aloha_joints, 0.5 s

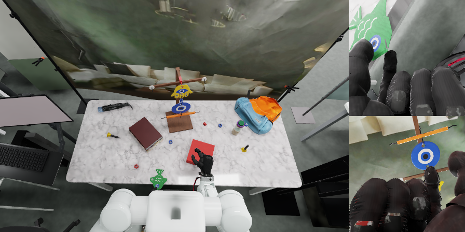R joints -129 -73 72 -115 -67 8 -50, 323 -107 221, 61 73 -31, -76 43 -49, 23, tips -22 -149 180, -17 -171 174, -14 -128 91, -2 -131 77, 6 -133 70. L joints 140 -55 -51 -115 -54 -18 50, 143 137 1, 96 -28 0, 0 1 -100, 22, tips -31 148 194, -15 167 190, -29 126 96, -17 127 82, -2 122 75. Camera -26 -5 1291, 49 2 -87, 1 -100 -1
[2.451, -0.955, -0.896, -2.010, -0.937, -0.311, 0.876, 0.23, -0.031, 0.148, 0.194, -0.015, 0.167, 0.190, -0.029, 0.126, 0.096, -0.017, 0.127, 0.082, -0.002, 0.122, 0.075, -2.258, -1.280, 1.254, -2.001, -1.176, 0.138, -0.864, 0.24, -0.022, -0.149, 0.180, -0.017, -0.171, 0.174, -0.014, -0.128, 0.091, -0.002, -0.131, 0.077, 0.006, -0.133, 0.070]

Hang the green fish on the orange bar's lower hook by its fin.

[2.425, -0.969, -0.897, -2.012, -0.941, -0.286, 0.893, 0.22, -0.031, 0.148, 0.194, -0.015, 0.167, 0.190, -0.029, 0.126, 0.096, -0.017, 0.127, 0.082, -0.002, 0.122, 0.075, -2.258, -1.280, 1.254, -2.001, -1.176, 0.138, -0.864, 0.28, -0.022, -0.149, 0.180, -0.017, -0.171, 0.174, -0.014, -0.128, 0.091, -0.002, -0.131, 0.077, 0.006, -0.133, 0.070]
